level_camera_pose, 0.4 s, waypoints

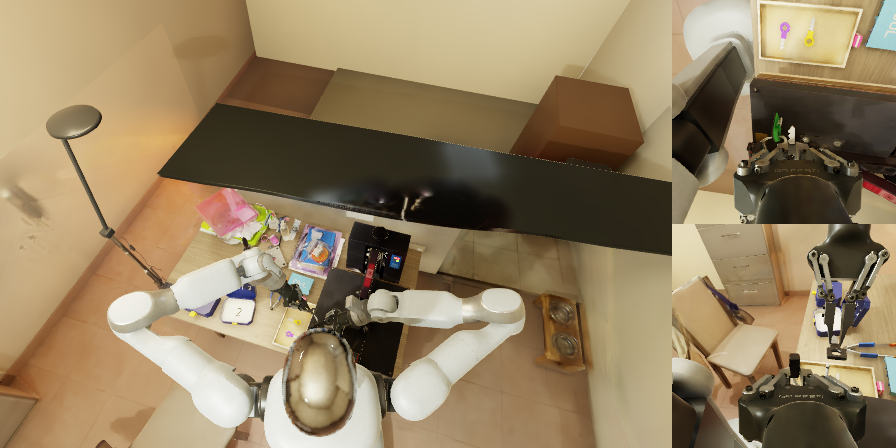R -66 1204 357, -78 62 -5, 7 16 98, 14. L -95 1184 420, 52 83 -21, 23 10 97, 12. Camera 1455, 1 83 56, 100 -1 0
R483801339422562495507516598014 L476796355552583479523510597012

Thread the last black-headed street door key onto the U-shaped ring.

R483801339422562495507517598000 L477798354552583478523511597000
